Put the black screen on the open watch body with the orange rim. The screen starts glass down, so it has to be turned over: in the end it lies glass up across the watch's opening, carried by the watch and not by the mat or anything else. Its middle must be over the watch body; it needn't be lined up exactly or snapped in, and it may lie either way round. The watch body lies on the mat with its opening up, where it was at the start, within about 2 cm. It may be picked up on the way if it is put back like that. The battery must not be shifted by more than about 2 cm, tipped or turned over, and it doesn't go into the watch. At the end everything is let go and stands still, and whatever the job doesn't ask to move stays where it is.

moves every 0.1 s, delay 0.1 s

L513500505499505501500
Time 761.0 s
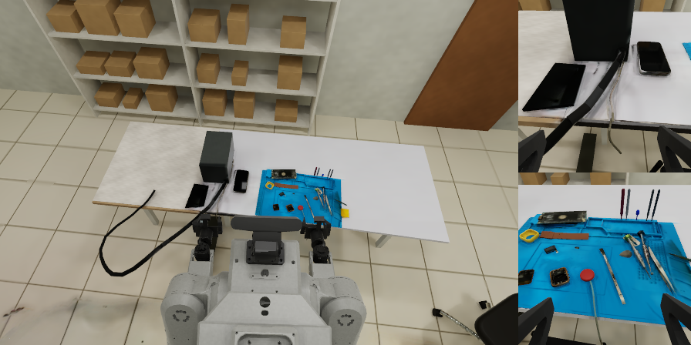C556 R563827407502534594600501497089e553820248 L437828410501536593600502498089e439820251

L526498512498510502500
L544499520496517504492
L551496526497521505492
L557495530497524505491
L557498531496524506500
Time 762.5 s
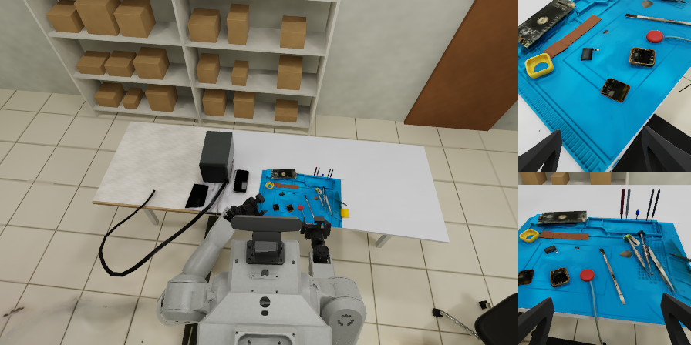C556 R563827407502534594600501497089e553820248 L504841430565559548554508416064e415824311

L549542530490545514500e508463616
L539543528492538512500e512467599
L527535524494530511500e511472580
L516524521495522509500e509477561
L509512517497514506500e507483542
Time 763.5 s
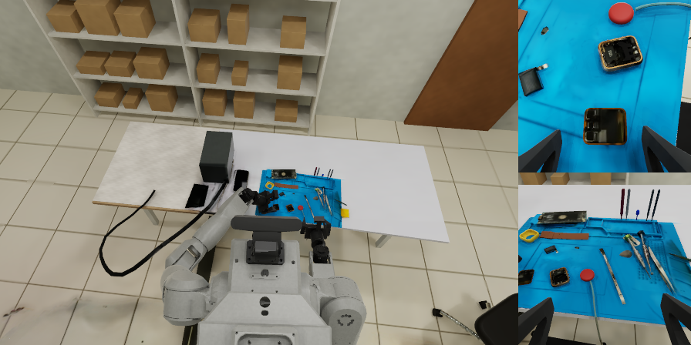C556 R563827407502534594600501497089e553820248 L519856439569571512512505401064e418814344

L503496500
L502496500
L501497500
L501498500
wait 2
L505501501
L510502502
L510507502
L507511502
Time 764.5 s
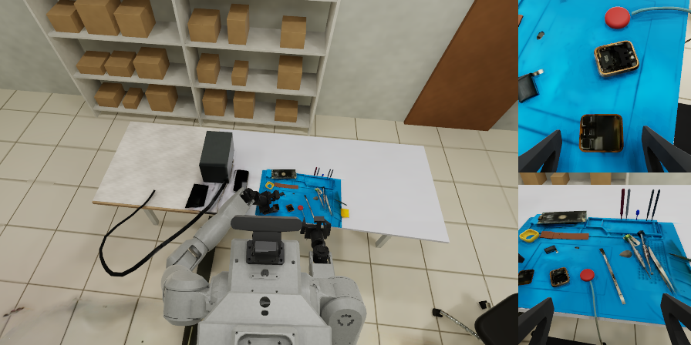C556 R563827407502534594600501497089e553820248 L521856438570571511511504401064e419814344

L501510502
L500508501
L499504502
L499502502
hold
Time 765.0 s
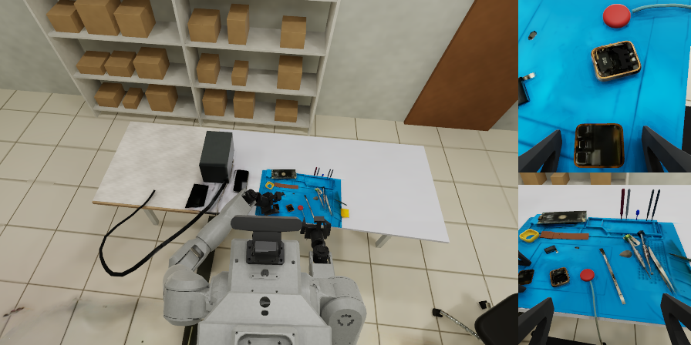C556 R563827407502534594600501497089e553820248 L523859438570571511511504401064e422815344

hold
L499503501
L500504500
L500503500500500500469
L499503500500500500469
L498503501500500500483
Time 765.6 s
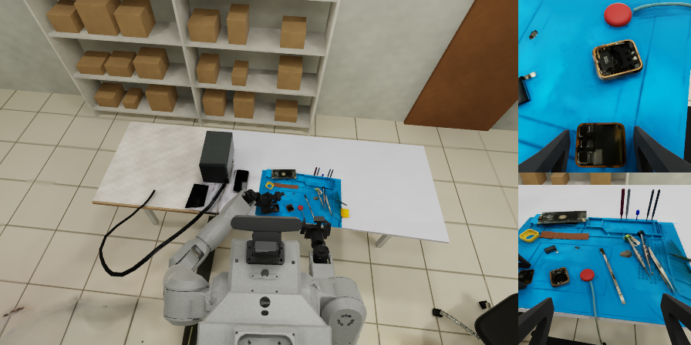C556 R563827407502534594600501497089e553820248 L522859439570570511511505401043e422815344

L498502500
L499502500
L499502500
hold
L499502500
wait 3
R500497505499498506500 L500492499
R500495510498496512500 L500484499
R502490518497495518491 L502475500501500494500
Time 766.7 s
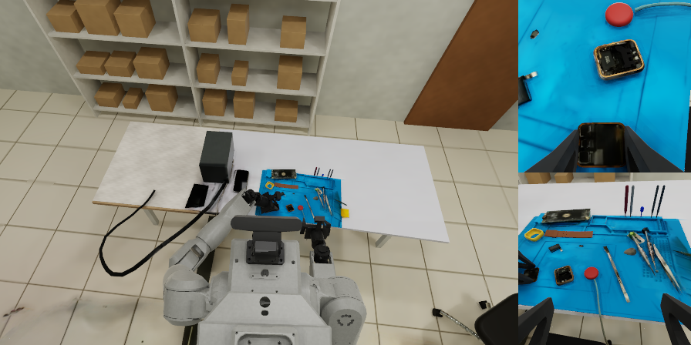C556 R563828407498536593600507500089e553821250 L522859439570571511512504401036e421815344

R501486523496494523491 L503470500503501487500
R498485526496493527490 L503469500504501482500
R497485528496492528500e507512542 L503474497503502482500
R495487528496492528493e511511542 L505475495503502482500
R496488527496491526495 L506473496504502481500
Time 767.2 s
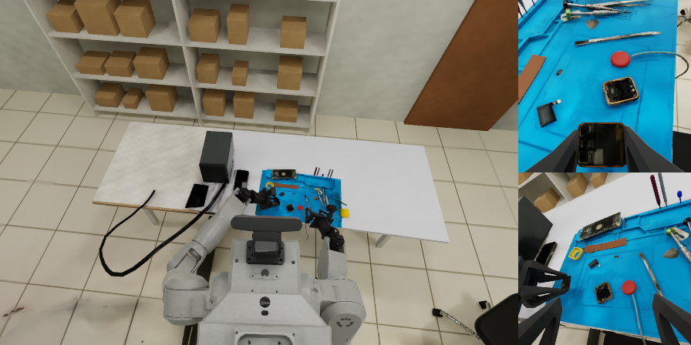C556 R561822418470534589585551509074e552826266 L522846440584552513512505401036e420817340

R497488526496492527492 L506470497504502481500
R491488525495492528495e499506540 L508470497504502481500
R485489524495491529493e520502531 L508470497504502481500
R487491522495491528495 L508470497504502480500
R493494520495492526492 L508471497504502481500
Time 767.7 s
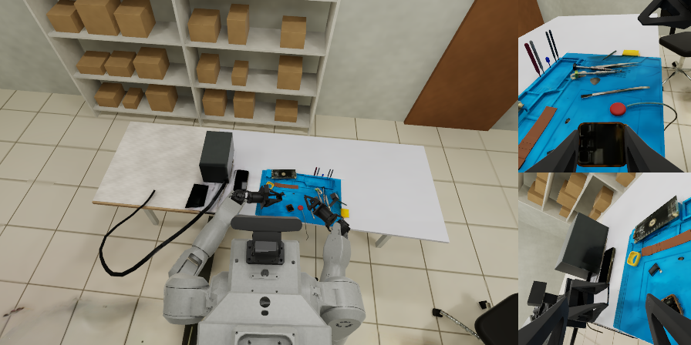C556 R556816429442516580547587516063e556829284 L525832439597521513512508401036e423820335

R490495519495492526495e533497521 L508471497503502481500
R484495516495491527494e530497518 L509470497504502481500
R484494515494491527500 L509469498504501481500
R487495513494492526500 L510469498504501481500
R481493511495491528500e514497516 L510469497504502480500
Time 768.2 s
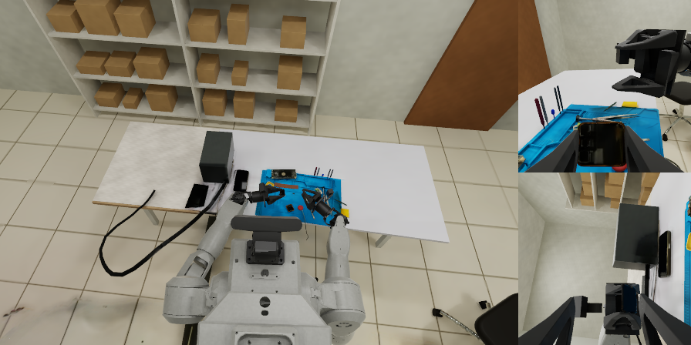C556 R551813437429490570497599511053e568828292 L527819438599489512513508401036e431822332

R476495506496491526500e516497511 L510471498504502482500
R482499504495493521500 L509473499504501484500
R489496504497497513500 L506478499503500487500
R481496501499498506500e512498502 L504482499502500490500
R483497499e515497500 L503490499502501495500
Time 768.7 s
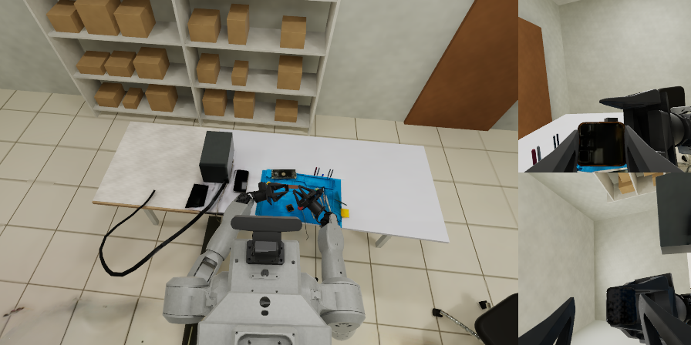C556 R541811440430467564460591504053e571828297 L531808438592463509513509401036e441823332

R494499498 L501494499
R510498503 L499495500
R504499502 L498494500
R499500500 L498495500
L498495500
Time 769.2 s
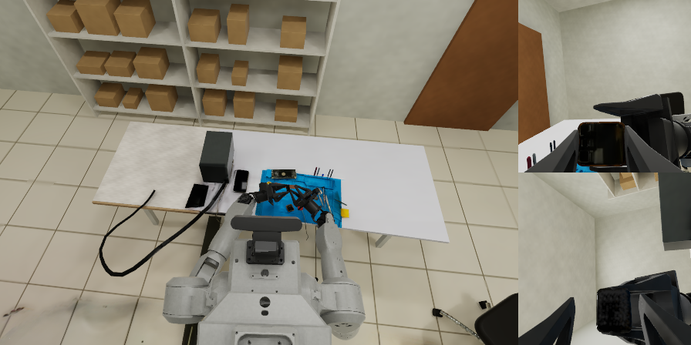C556 R538810439429466562460591504053e574827297 L532808437591460509513508401036e443823332

L499496500
L499497500
L500498500
hold
hold
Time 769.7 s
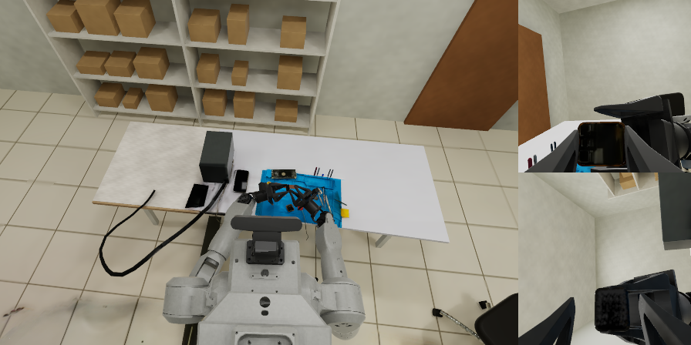C556 R537810439429466562460591503053e574827297 L532807437591460508513509401036e443823332

hold
R494499498
R489499496
R486498496e517496497
R485498496500500501500e523495498
R492500496
R504497500
